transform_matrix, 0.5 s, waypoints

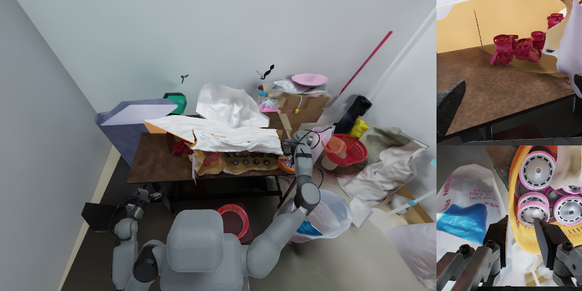R 615 -591 170, 10 -23 -97, 90 -39 19, 29. L 423 341 212, 95 -22 -24, -23 -97 -2, 100. Camera -77 -66 1216, 63 1 -78, 1 -100 -1
right matrix: 0.421 0.901 0.103 0.615 0.891 -0.390 -0.233 -0.591 -0.170 0.190 -0.967 0.170; gripper: 0.029
left matrix: 0.234 -0.228 0.945 0.423 -0.075 -0.973 -0.216 0.341 0.969 -0.020 -0.245 0.212; gripper: 0.100

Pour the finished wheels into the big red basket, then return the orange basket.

right matrix: 0.402 0.910 0.097 0.615 0.900 -0.374 -0.223 -0.604 -0.167 0.177 -0.970 0.109; gripper: 0.028
